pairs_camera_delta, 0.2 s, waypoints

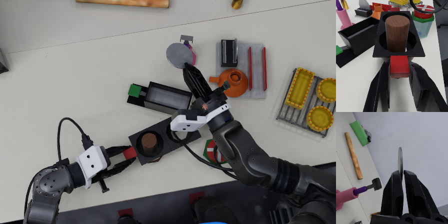R 38 -83 823, -52 -84 13, 35 -35 -87, 3. L -84 90 894, 84 -30 44, 44 87 -24, 22. Camera 958, 0 -27 -96

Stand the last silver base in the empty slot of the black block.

R: position x=+66 y=-77 z=+21 rotation rx=-12.5 ry=-10.0 rz=+29.6 grip=-3 | L: position x=+0 y=+0 z=+0 rotation rx=+0.0 ry=+0.1 rz=+0.1 grip=-14
